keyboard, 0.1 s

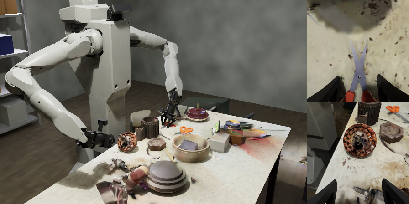R -235 748 1470, 34 43 83, 93 -1 -38, 59. L 84 894 1983, -33 90 -29, -66 0 75, 50. Camera 908, 0 34 94, 100 0 0

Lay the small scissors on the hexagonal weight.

L> x2
